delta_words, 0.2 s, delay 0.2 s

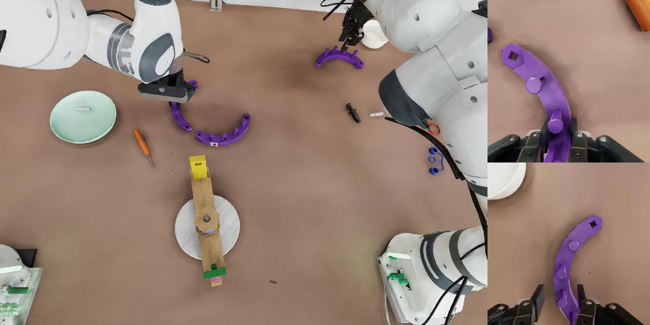R 435 640 762, 0 100 -1, 4 -1 -100, 43. L -148 690 492, -3 100 1, -100 -3 6, 25. Camera 706, 10 92 39, 99 -10 0

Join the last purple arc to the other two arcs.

R right 0 tipaway 0 close 1 L right 12 down 1 near 11 tipleft 1 close 25
